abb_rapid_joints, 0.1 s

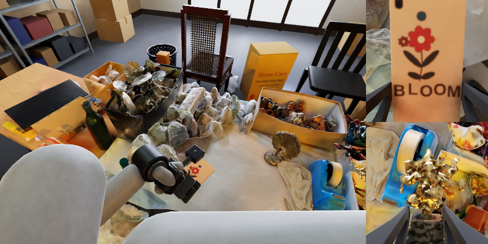R joints 50 55 67 -126 39 69 -36, 302 -515 173, 44 -3 -90, -5 -100 0, 38. L joints 9 46 -34 -147 31 79 11, 334 62 138, 27 -29 -92, -72 -69 1, 78. Torso joints 720. Base. Camera 65 61 695, 70 1 -72, 0 -100 -1
T_ROB_R: MoveAbsJ [49.6,54.6,66.7,-126.4,39.2,69.3,-36.1], vmax, fine, tool0;
T_ROB_R: g_MoveTo 37.8;
T_ROB_L: MoveAbsJ [8.8,46.3,-33.9,-146.6,31.1,78.6,11.4], vmax, fine, tool0;
T_ROB_L: g_MoveTo 77.8;
Set_torso [720.0];
Set_base [0.0,0.0,0.0];

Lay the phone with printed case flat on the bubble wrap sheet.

T_ROB_R: MoveAbsJ [50.7,55.6,68.3,-122.8,38.2,68.5,-38.0], vmax, fine, tool0;
T_ROB_R: g_MoveTo 0.0;
T_ROB_L: MoveAbsJ [8.9,41.8,-38.5,-144.8,29.0,79.9,13.7], vmax, fine, tool0;
T_ROB_L: g_MoveTo 37.4;
